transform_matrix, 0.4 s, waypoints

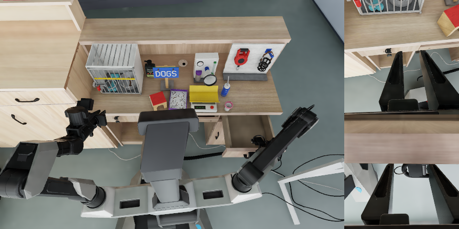R 122 -476 -62, 21 0 -98, -8 -100 -2, 37. L 315 266 265, 82 -18 -55, -19 -98 4, 20. Camera -109 -16 997, 46 -3 -89, -10 -100 -2
right matrix: 0.975 -0.080 0.207 0.122 -0.082 -0.997 0.001 -0.476 0.207 -0.018 -0.978 -0.062; gripper: 0.037
left matrix: 0.544 -0.189 0.818 0.315 -0.068 -0.981 -0.181 0.266 0.836 0.043 -0.547 0.265; gripper: 0.020

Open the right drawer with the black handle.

right matrix: 0.979 -0.098 0.176 0.111 -0.096 -0.995 -0.018 -0.479 0.177 0.001 -0.984 -0.061; gripper: 0.000
left matrix: 0.544 -0.189 0.817 0.315 -0.068 -0.981 -0.182 0.266 0.836 0.043 -0.547 0.265
